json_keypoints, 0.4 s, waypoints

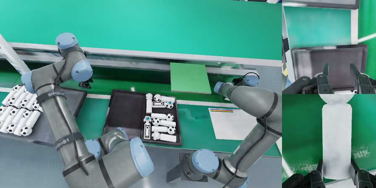R 534 -648 36, 23 -6 -97, -26 -97 0, 43. L 320 347 378, 10 0 -99, 99 -5 10, 37. Camera -181 36 1039, 57 2 -82, 7 -100 2
{"right": {"points": [507.3, -641.5, 152.3, 542.4, -617.9, 35.7, 526.3, -678.5, 35.4]}, "left": {"points": [307.2, 347.2, 497.6, 347.8, 345.9, 381.2, 291.7, 348.9, 375.3]}}

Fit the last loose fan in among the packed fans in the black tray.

{"right": {"points": [488.2, -627.2, 171.2, 522.2, -617.6, 55.9, 519.8, -640.7, 55.6]}, "left": {"points": [307.2, 347.2, 497.6, 347.7, 345.9, 381.2, 291.8, 348.9, 375.3]}}
